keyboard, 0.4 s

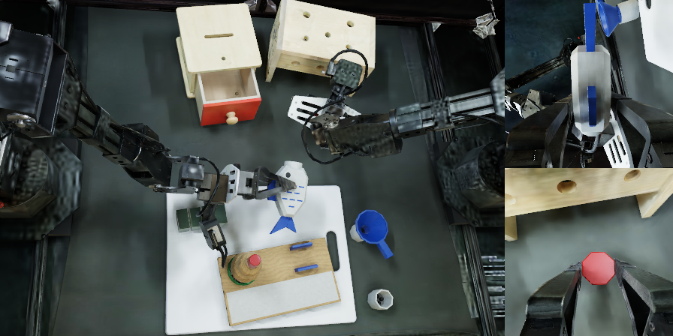R 286 816 436, 14 72 67, 97 2 -23, 31. L 185 725 225, 99 13 -5, -12 96 26, 33. Camera 863, 16 93 33, 99 -17 0

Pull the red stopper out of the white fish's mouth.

R> f9 x11 L> x12
